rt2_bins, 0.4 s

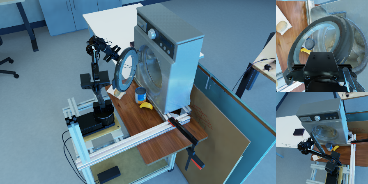R 145 159 313, 64 -3 -77, 77 -4 64, 0. Camera -124 -689 934, 29 65 -70, 91 -42 -1

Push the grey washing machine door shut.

0 163 96 129 127 114 136 255
